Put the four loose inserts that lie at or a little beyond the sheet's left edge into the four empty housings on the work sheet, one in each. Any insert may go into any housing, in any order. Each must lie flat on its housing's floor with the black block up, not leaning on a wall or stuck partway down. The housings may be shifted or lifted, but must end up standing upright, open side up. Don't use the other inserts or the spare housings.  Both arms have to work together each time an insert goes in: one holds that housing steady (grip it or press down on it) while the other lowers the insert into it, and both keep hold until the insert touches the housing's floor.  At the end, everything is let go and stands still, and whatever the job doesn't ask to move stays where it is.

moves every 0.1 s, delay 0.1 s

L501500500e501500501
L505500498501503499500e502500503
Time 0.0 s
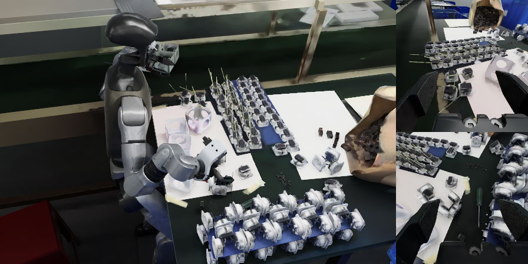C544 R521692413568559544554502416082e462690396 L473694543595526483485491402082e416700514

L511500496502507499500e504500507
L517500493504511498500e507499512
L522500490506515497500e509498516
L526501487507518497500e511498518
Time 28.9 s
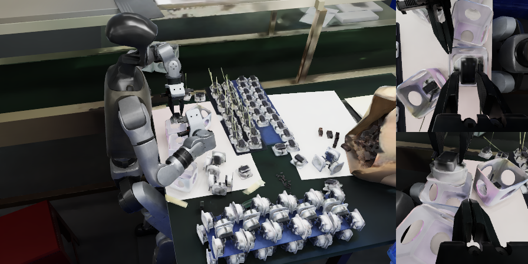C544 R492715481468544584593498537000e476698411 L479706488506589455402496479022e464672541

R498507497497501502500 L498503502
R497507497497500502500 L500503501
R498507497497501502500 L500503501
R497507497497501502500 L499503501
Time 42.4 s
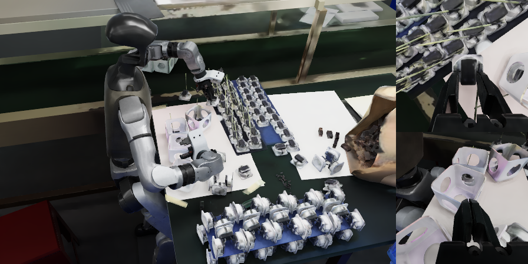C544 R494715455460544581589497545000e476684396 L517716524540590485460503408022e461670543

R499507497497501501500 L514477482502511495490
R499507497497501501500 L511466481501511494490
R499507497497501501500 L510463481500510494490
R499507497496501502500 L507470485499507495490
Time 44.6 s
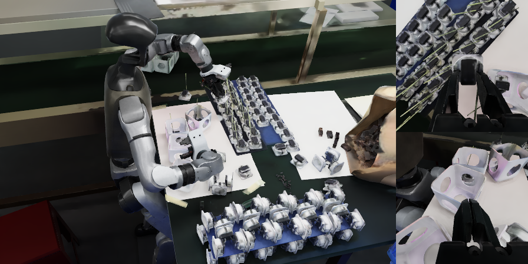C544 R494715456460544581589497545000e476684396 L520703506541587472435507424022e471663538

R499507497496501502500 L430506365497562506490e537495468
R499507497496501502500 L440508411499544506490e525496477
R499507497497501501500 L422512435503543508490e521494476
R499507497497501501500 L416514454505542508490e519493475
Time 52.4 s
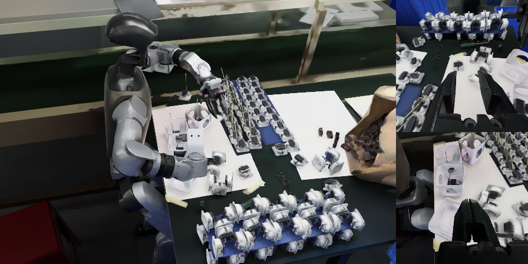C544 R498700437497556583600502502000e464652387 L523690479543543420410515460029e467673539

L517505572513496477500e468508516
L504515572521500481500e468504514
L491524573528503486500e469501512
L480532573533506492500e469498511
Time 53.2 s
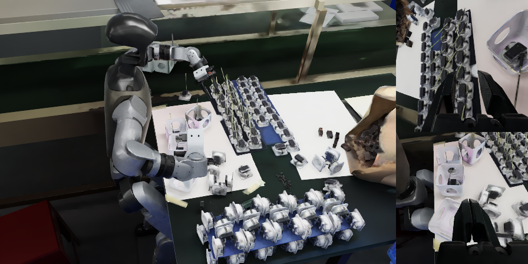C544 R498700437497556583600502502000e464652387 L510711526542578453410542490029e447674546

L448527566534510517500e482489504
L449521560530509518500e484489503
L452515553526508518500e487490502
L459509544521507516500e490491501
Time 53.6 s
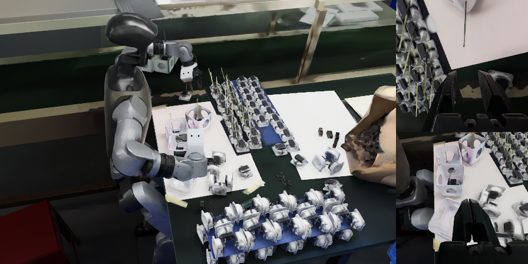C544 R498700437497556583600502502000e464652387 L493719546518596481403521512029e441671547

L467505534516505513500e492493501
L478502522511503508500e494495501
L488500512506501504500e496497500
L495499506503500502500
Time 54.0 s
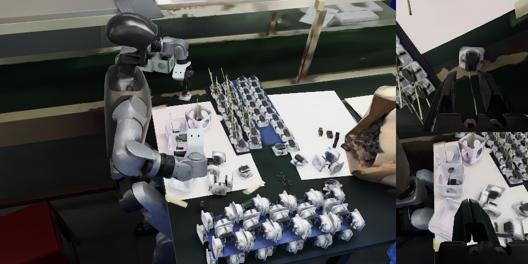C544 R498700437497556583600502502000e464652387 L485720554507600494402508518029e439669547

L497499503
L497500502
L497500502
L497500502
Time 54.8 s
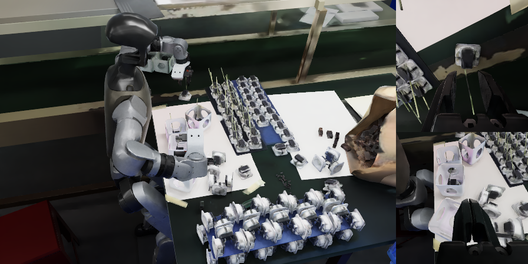C544 R498700437497556583600502502000e463653387 L484720555505600495402506518029e438669547

hold
R499501499e498502499
R498503498499502500500e493506498
R497507497498505501500e485513496
R495511497497508501500e478520495
R496514496496510501500e474526497
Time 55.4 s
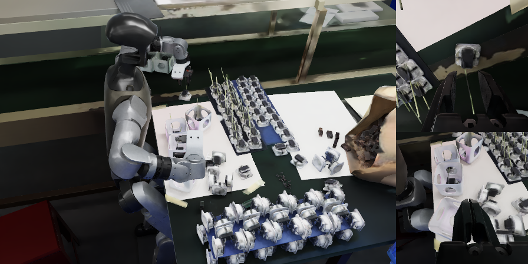C544 R498702436503556583600503495000e459657386 L484720555506600495402506518029e438669547

R497515495494512501500e472530500
R500516494493515500500e471533503
R502515493492516499500e473533507
R504514492493517499500e476532510
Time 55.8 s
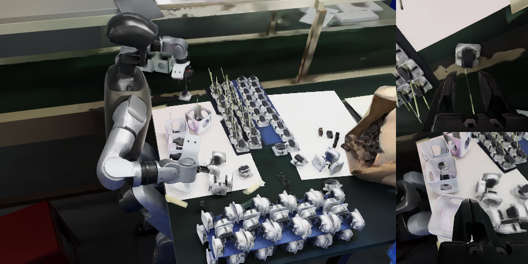C544 R498707435520560578596502474000e449669387 L484720555506600495402506518029e438669547

R506511491493516499500e481528511
R505509491494514500500e486522510
R503506494495509500500e492513507
R501504497497504500500e496506503
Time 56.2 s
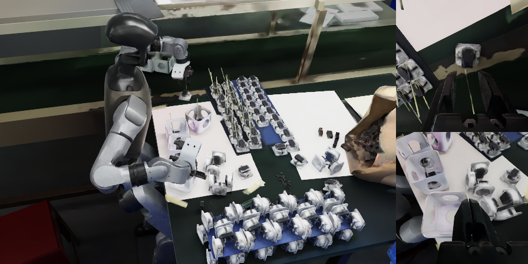C544 R500709432531563571591501459000e444676389 L484720555506600495402506518029e438669547

R499502499
hold
hold
hold
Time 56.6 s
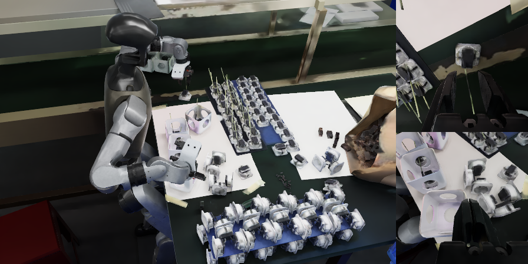C544 R500709432532564570591500458000e443677390 L484720555506600495402506518029e438669547

hold
hold
hold
hold
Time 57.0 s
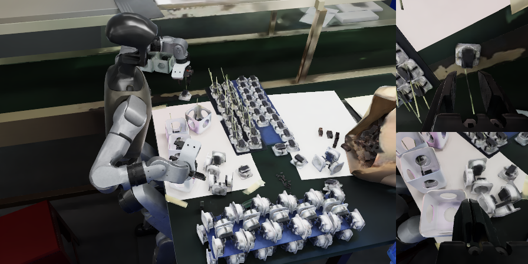C544 R500710432532564570591499458000e443677390 L484720555506600495402506518029e438669547

R500503501500498500526
R500506502500497500526
R499513502500497500519
R499516502500497501500
R499515502
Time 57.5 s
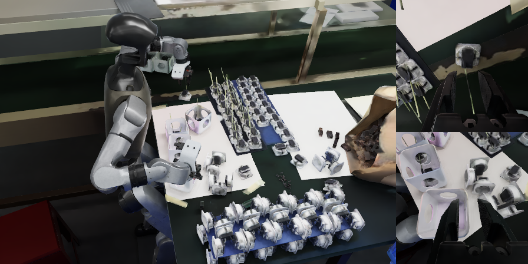C544 R500713433530564571592499461025e443678390 L484720555506600495402506518029e438669547

R499513501
R499511500
R500509500
R500508500
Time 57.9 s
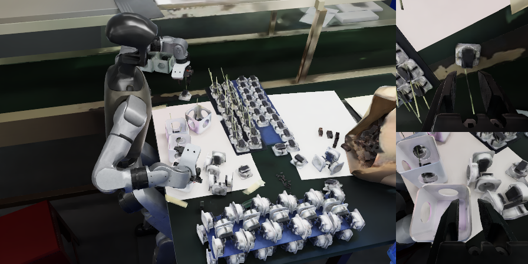C544 R499716433529564571593500463025e444680391 L484720555506600495402506518029e438669547

R500508500
R501508500
R501507500
R500505499
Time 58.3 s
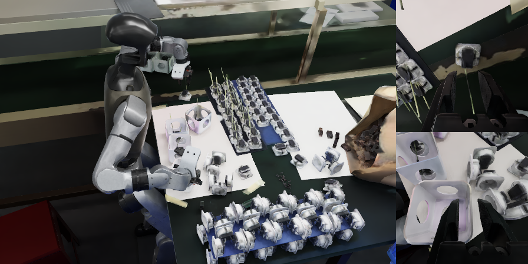C544 R499719433529564571593500463025e444681391 L484720555506600495402506518029e438669547

R500503499
hold
hold
hold
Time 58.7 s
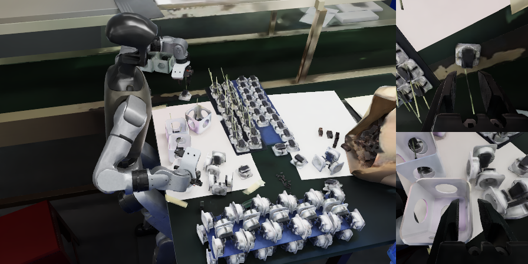C544 R499719433529564571593500462025e444681392 L484720555506600495402506518029e438669547

hold
R500500501500499500474
R500500501500499500474
R500501500500499500487
hold
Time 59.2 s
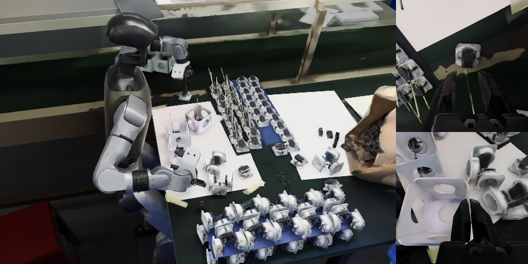C544 R500719433529564572593500463002e444681392 L484720555506600495402506518029e438669547

R500500500
R500499500
R500489500500498500498
R500479501500497500498
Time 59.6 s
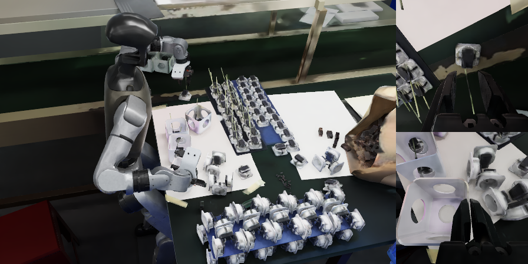C544 R500718433528565571593500464002e446679390 L484720555506600495402506518029e438669547

R500461505501491499498
R500449507501487499498
R502447513501483499498
R504449518502482500498
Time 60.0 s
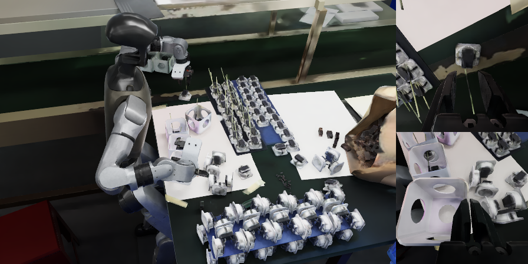C544 R500705434518566573597499477002e451675388 L484720555506600495402506518029e438669547

R509464526503485500498
R513477532503488501498
R510491526502494503498
R512498526501499504498
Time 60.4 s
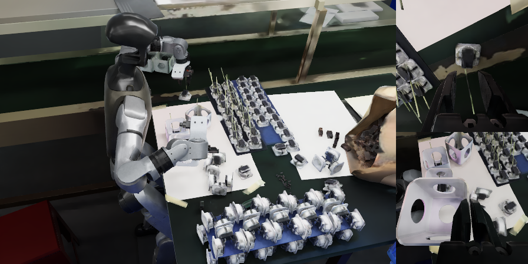C544 R504694445506564576600496495002e464670387 L484720555506600495402506518029e438669547

R516501529501504504498
R519500531501505502498
R517504531500507504498
R518506531500508504498
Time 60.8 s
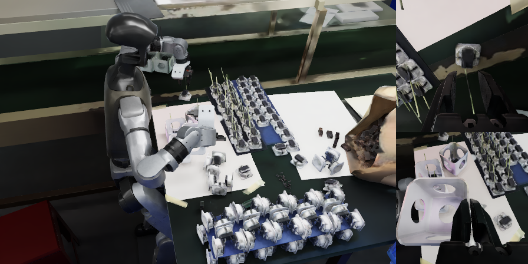C544 R510693456509563577600496492002e476670391 L484720555506600495402506518029e438669547

R519505531500509504498
R520506530499509504498
R522505531499509503498
R522504530499508502498
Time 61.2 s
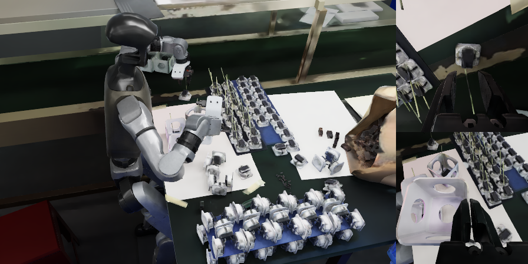C544 R516694468514563576598499483002e488674400 L484720555506600495402506518029e438669547

R522505530499507501498
R523505532499505500498
R518503523499503500498
R514506512
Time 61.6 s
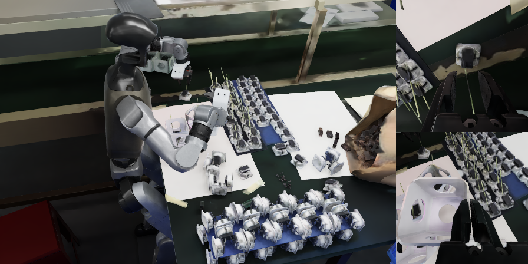C544 R522697479516564575597501478002e495677410 L484720555506600495402506518029e438669547

R510508506
R507514507501500497498
R506522505502500497498
R505526504502500497498
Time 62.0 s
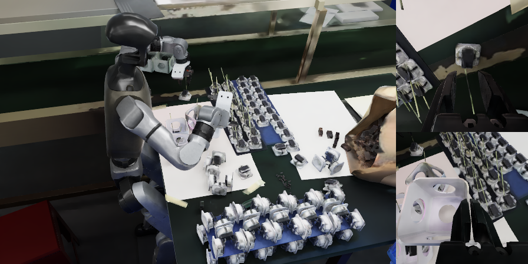C544 R523705480517566573597502476002e495680412 L484720555506600495402506518029e438669547

R505523505502499497498
R505518505502499496498
R505514504502499497498
R504506505502499497498
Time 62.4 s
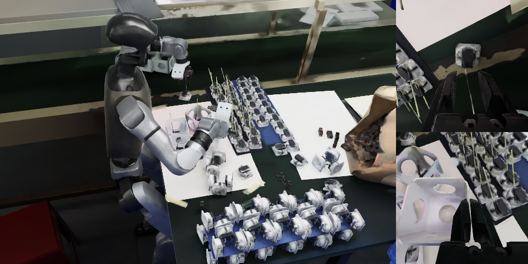C544 R523715480517566573597502476002e492684412 L484720555506600495402506518029e438669547

R504503505502499497498
R503502505502499497498
R503503504502499497498
R504501504502499497498
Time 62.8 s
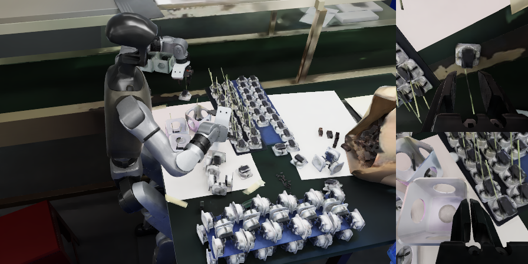C544 R523718480518566573597501476002e491686412 L484720555506600495402506518029e438669547

R504500505
R504499505
R503498505
R503500503
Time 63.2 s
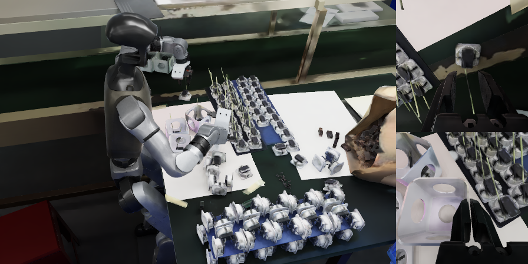C544 R524719480518565574597500476002e490686412 L484720555506600495402506518029e438669547

R502501503
R502501502
R501501501
hold
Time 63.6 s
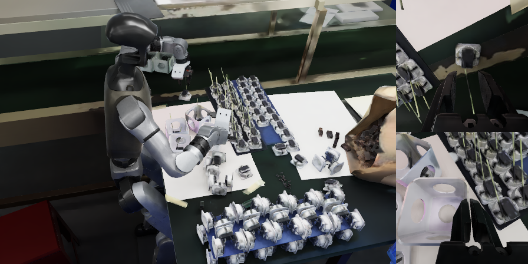C544 R524719481518564575597500477002e490687412 L484720555506600495402506518029e438669547

hold
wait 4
R501501501499501500514 L500501500499500500507
R501500501499501500509 L500502500499501500507
R502493502500500500506 L500503499498501501505
